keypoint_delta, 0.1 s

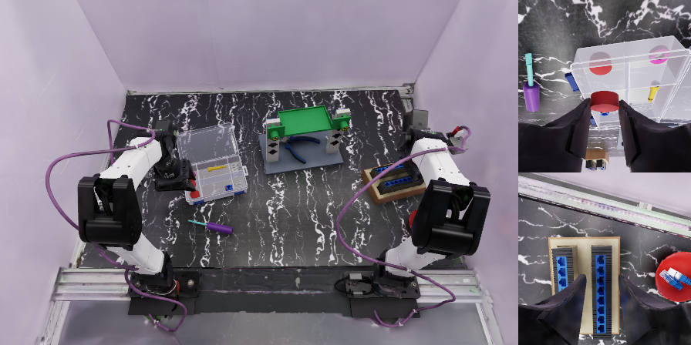R 459 828 486, 64 75 16, 25 -1 -97, 38. L -234 861 474, 3 100 3, -12 -3 99, 30. Camera 939, -2 86 51, 100 2 0

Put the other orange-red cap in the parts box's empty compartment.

R500500500501500496499500505 L500501500503501483500499508
